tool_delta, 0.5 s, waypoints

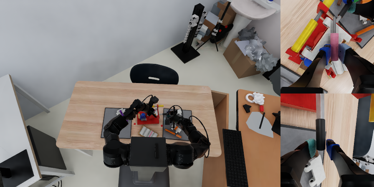R 187 1178 453, -47 62 63, -3 -72 70, 15. L 66 1095 440, 47 87 11, 61 -24 -75, 13. Camera 1246, -2 88 47, 100 2 0

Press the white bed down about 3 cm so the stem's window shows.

R504500502500500500485 L500500500500500500487
